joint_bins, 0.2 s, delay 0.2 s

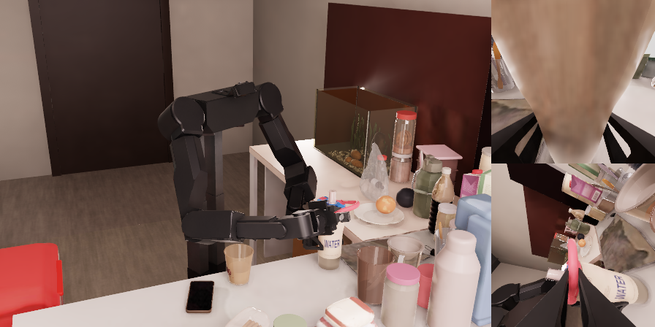R joints -38 18 29 -72 -109 8 68, 626 -31 230, 5 100 -8, 36 -9 -93, 13. L joints 19 -18 -62 89 31 37 8, 580 18 81, 94 -34 -1, -34 -94 0, 76. Torso joints 35. Base. Camera 1376 -1250 896, -64 69 -34, 73 68 0

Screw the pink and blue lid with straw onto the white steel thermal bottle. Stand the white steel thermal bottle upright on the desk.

137 132 126 110 134 115 111 0 128 127 128 129 128 126 128 166 128 128 128 128
